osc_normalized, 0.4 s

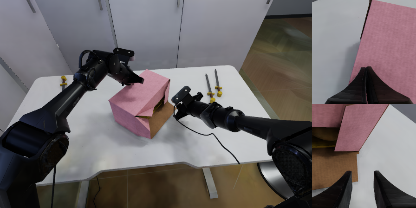R 436 -144 86, 77 27 -58, 53 -78 35, 25. L 496 53 168, 53 -25 -81, -42 -91 0, 0. Camera -15 -10 607, 65 -5 -76, -7 -100 0

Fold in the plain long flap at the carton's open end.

[-0.356, 0.326, -0.025, 0.244, 0.060, 0.334, 0.48, -0.007, -0.013, -0.007, -0.001, 0.002, -0.018, 1.00]
